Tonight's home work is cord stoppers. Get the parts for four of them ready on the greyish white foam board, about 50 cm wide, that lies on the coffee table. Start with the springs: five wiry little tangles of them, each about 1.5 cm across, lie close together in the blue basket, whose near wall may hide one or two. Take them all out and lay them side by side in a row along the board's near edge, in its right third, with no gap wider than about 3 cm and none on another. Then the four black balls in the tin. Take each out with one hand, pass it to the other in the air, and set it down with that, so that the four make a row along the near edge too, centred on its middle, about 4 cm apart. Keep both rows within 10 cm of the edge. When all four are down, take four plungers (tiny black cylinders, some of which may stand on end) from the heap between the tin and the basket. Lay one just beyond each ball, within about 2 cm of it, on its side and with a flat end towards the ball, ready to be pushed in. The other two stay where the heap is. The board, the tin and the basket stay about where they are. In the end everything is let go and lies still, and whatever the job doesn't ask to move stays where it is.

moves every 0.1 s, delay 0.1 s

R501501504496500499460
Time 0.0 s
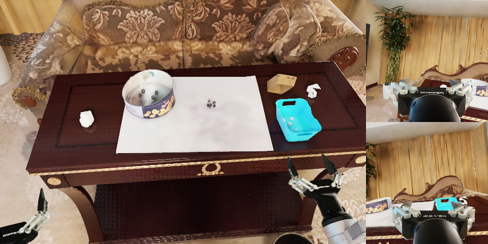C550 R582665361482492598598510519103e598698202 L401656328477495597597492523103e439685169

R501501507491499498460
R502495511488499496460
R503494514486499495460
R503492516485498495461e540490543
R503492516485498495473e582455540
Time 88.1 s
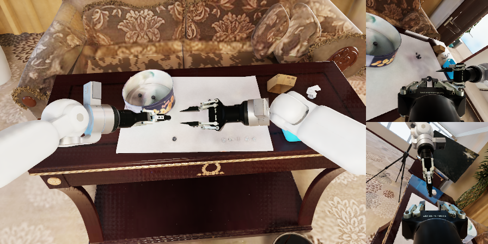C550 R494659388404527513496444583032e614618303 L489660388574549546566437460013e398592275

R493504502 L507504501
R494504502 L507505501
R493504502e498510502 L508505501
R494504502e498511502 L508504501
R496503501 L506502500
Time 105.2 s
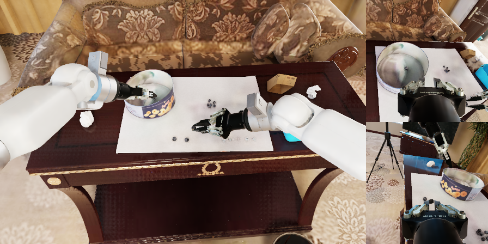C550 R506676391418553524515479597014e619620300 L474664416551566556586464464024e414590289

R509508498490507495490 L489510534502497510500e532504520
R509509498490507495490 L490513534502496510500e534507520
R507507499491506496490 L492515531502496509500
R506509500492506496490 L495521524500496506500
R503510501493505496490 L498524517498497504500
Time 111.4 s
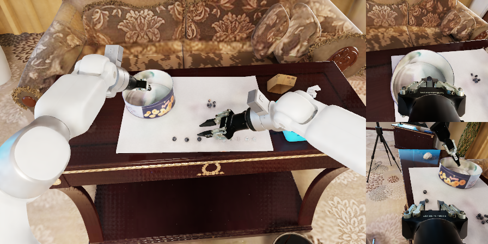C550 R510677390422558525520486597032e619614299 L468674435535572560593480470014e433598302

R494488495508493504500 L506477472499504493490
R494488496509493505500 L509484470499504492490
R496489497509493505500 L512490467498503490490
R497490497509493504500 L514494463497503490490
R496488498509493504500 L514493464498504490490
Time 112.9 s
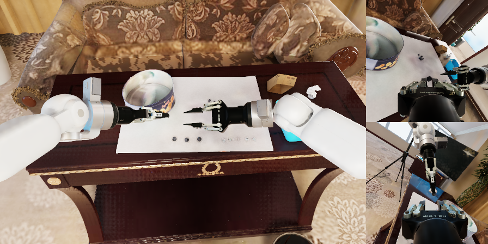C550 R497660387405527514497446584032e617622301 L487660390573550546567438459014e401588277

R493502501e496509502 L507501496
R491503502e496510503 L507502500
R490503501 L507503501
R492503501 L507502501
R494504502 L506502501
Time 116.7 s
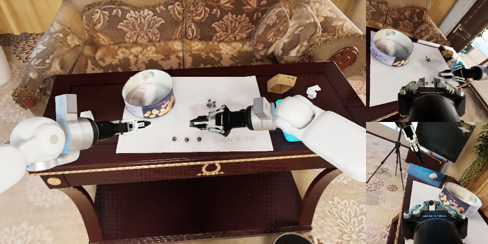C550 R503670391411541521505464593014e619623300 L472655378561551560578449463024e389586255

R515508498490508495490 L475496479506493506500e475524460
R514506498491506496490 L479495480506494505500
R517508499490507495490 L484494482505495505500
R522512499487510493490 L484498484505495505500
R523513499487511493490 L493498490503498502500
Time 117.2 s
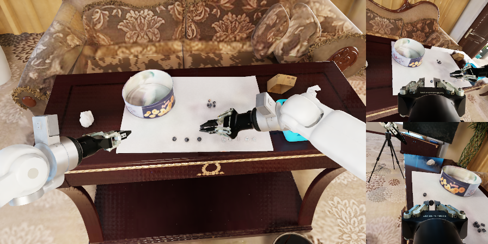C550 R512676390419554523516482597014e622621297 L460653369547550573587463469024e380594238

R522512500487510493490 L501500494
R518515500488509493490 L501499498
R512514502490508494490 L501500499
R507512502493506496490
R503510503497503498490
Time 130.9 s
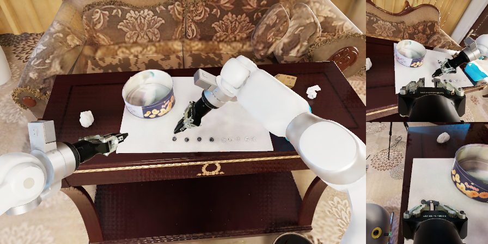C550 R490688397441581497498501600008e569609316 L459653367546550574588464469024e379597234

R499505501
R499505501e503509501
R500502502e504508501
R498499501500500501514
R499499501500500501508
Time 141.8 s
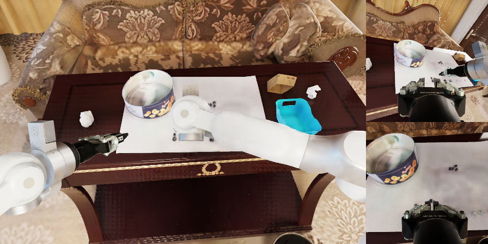C550 R502685398498583556600502502007e582615315 L459653367546550574588464469024e379597234

R498507497
R499509498
R498509498
R498508498
R498507498
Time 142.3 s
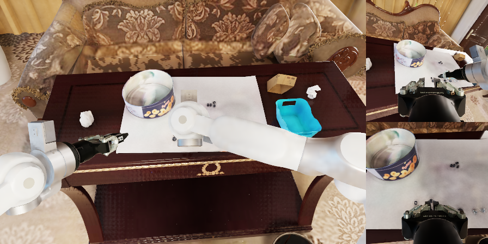C550 R501689397498583556600500503007e582616315 L459653367546550574588464469024e379597234

R498507498
R498505498
R499502499
hold
R499500499500500500514
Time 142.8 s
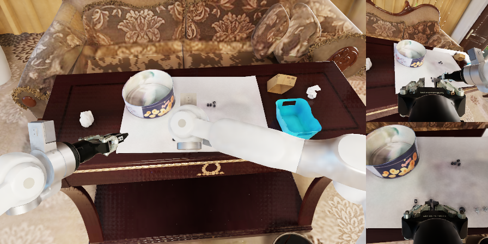C550 R501691396498583556600500503007e582617315 L459653367546550574588464469024e379597234

R499500499500500500510
R499500499500500500507
hold
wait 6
R500487499
R501474498
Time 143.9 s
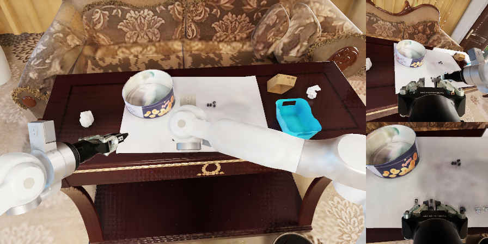C550 R501691396498583556600500503016e582617315 L459653367546550574588464469024e379597234

R510470511501498502500
R520477522501496503500
R526485524501498503500
R525489525502498503500
R525493527501496503500
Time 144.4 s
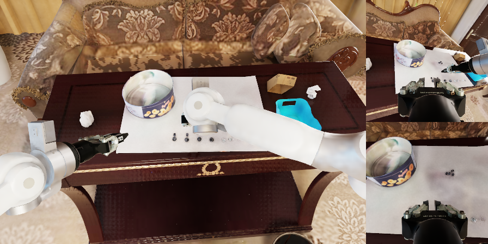C550 R507682402493583556600503508016e588613314 L459653367546550574588464469024e379597234

R530496529501497502500
R521497518
R519498516500498502500
R521498522500496503500e508491496
R535498530501498503500e509489495
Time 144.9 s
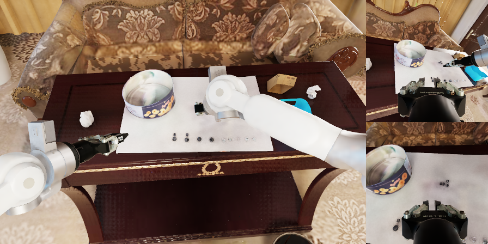C550 R515680412485582555598508516016e593613312 L459653367546550574588464469024e379597234

R524496519
R519500518501499500500
R513502520501497501500
R519504521500499502500e496493501
R516505517500499502500e495490501
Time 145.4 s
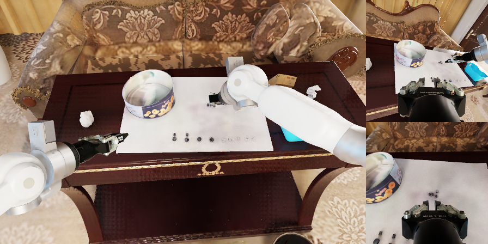C550 R524681423480581556597511520016e595611311 L459653367546550574588464469024e379597234

R513500514
R508502511
R502504508
R501507506e490493502
R502507506e490490502
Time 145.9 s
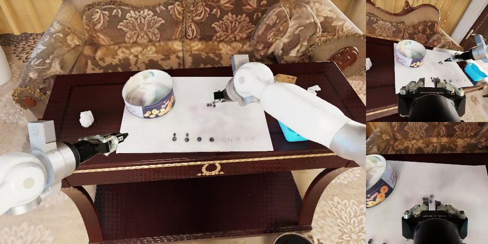C550 R527684428478580556597512521016e592609312 L459653367546550574588464469024e379597234

R504503508
R503502507
R501503506
R501503503e494496501
R501501502e496494500
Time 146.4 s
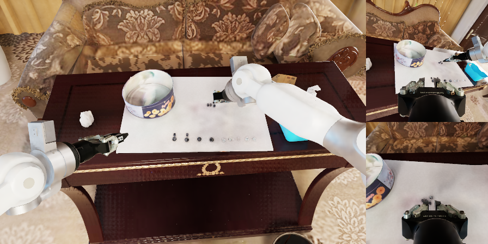C550 R527686431478580556597512521016e588608313 L459653367546550574588464469024e379597234

R503497502
R502496502
R501497502
R501497501
R501497501
R501497501
R501497501
R501497501
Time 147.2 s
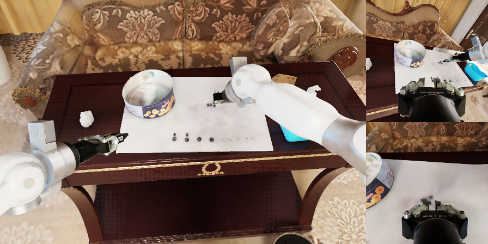C550 R528687431479580556597511521016e587607313 L459653367546550574588464469024e379597234

hold
hold
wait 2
R499504504
R499507507
R499511506
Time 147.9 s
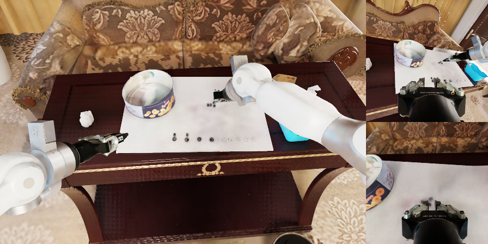C550 R527686432478580556597512521016e587607313 L459653367546550574588464469024e379597234

R500509504
R500507504e490498502
R499507504e489498502
R500506505
R500506506
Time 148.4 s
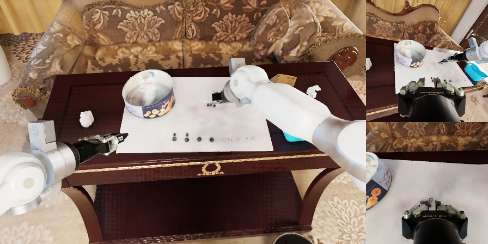C550 R527690434478580556597512521016e583608314 L459653367546550574588464469024e379597234

R500506503
R500505500500500499485
R500502500500499499485
R500502500500499499492
R499502500500500500493
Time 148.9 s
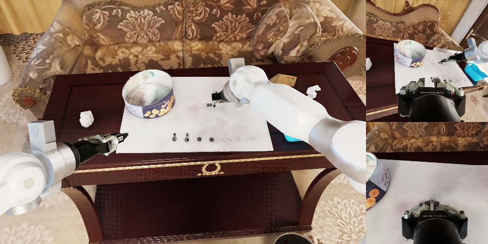C550 R527691435478580556597511521009e581609315 L459653367546550574588464469024e379597234

R499502500500500500493
hold
hold
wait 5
R501487495
R502473490
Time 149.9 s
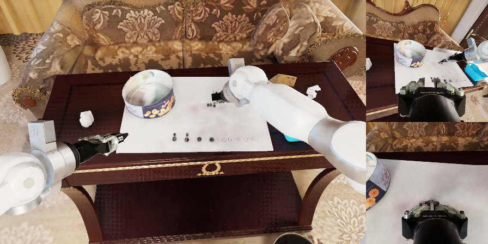C550 R527691435479580556597511521009e582608314 L459653367546550574588464469024e379597234

R499470486501493500493
R494477483501487500493
R494491480500483499493
R493496482501481498493
R495499482501482499493e505483494
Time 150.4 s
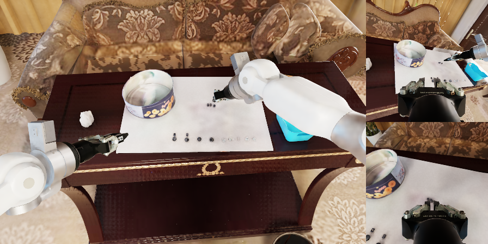C550 R524682427468580551591510541009e589601311 L459653367546550574588464469024e379597234

R494499482501482499493e501482494
R497499483502481497493
R494499483501481498493
R495500483501482499493
R496498485502482499493
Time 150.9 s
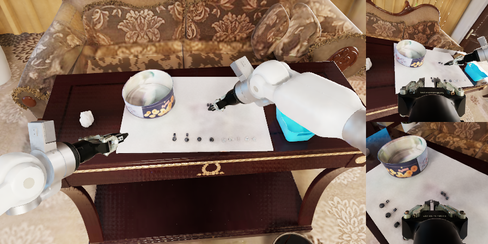C550 R520682418453579539571508570009e591595309 L459653367546550574588464469024e379597234

R495498485502482499493e494493500
R495497486502482499493e491494501
R495498485502481498493
R496498486501482498493
R495500485501482498493
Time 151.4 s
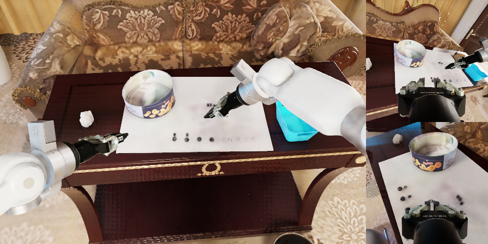C550 R516682408443579522542505591009e588594310 L459653367546550574588464469024e379597234

R494501485502482498493
R494501486502482499493e495512505
R494501486501482499493e494515506
R492504488501483500493
R493507491502485500493
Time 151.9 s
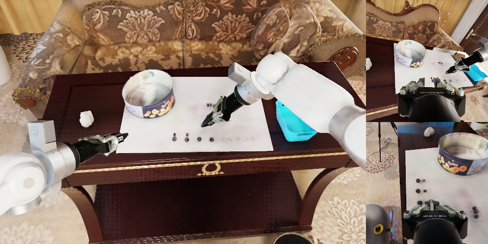C550 R513683399441581503508502600009e584599312 L459653367546550574588464469024e379597234

R497506495501491500493
R500507499
R500507501
R500509500
R500508500
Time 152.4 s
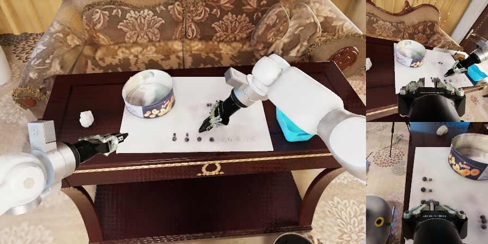C550 R511687397441580497497501600009e580603314 L459653367546550574588464469024e379597234

R500508499e506507500
R500508499e506508500
R498505499
R499504500
R500502500500501500514
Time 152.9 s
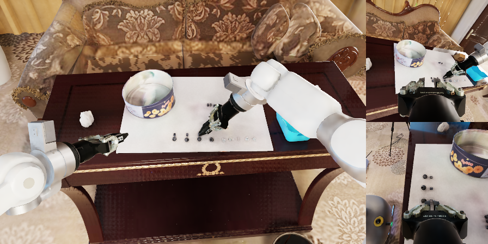C550 R511691397441581497496501600009e582606314 L459653367546550574588464469024e379597234

R501500501500501500508
R501499500500500500505
hold
hold
hold
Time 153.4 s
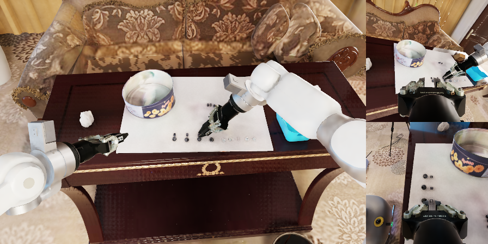C550 R511691396441581497497501600016e582606314 L459653367546550574588464469024e379597234

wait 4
R502486501
R503473501
R506471509502505503500
R508478513504510507500
R511490514504513509500
R509496513504513510500
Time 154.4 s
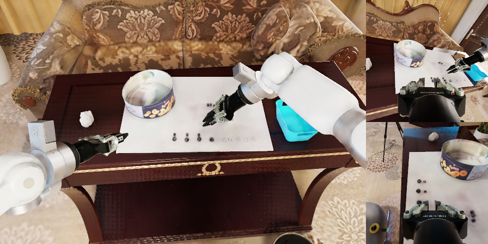C550 R515681401436577507507497600016e589601311 L459653367546550574588464469024e379597234

R508499513504513511500e535510488
R509499513504514511500e535514488
R509500513503514511500
R507500512503513511500
R508501514504514511500
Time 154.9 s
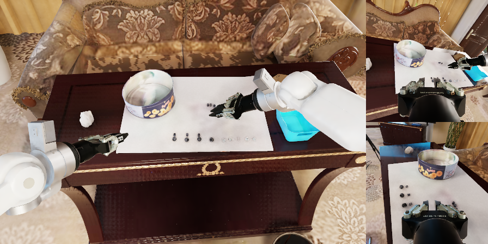C550 R521679411428562530533493594016e605605306 L459653367546550574588464469024e379597234

R509502514504514511500
R508502513504513511500
R508501514504514511500
R509502514504514511500
R507503513504513510500
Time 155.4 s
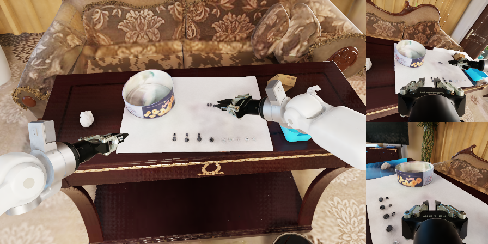C550 R526677421428543555558495581016e614612302 L459653367546550574588464469024e379597234

R506508512503513509500
R503511510503511509500e504524498
R500511506502506506500e502520499
R499512503500502503500
R499508505
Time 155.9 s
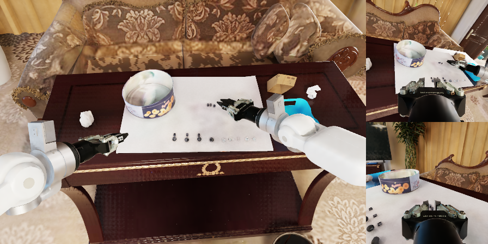C550 R529680427434530569572500569016e617621301 L459653367546550574588464469024e379597234

R497509504
R497508503
R498508503
R498508503
R497508502
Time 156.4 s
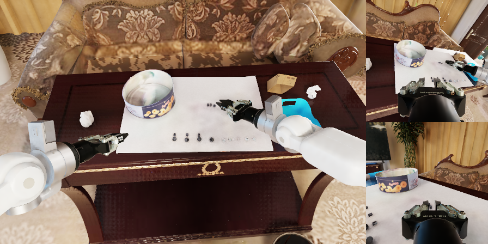C550 R528683429434530569572500569016e615623302 L459653367546550574588464469024e379597234

R498506501
R498503500
hold
R498501500
R498501500
R498501499
R498501499
R498501499
R498502499
R498502499
R498501499
R498501499
R498501499
R498501499
R498501499
R498502499
R499502499
hold
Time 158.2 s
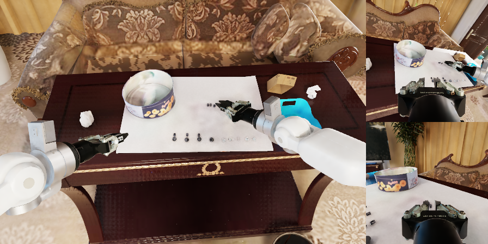C550 R528685429434530569572500569016e614624303 L459653367546550574588464469024e379597234

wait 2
R498505502
R497509503
R497510504
R500506503
R500505503
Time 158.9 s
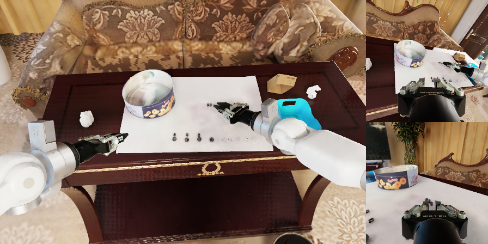C550 R527688430434530569572500569016e612626304 L459653367546550574588464469024e379597234

R499505503
R498507503
R499507503
R500504502
R501501502500501500484
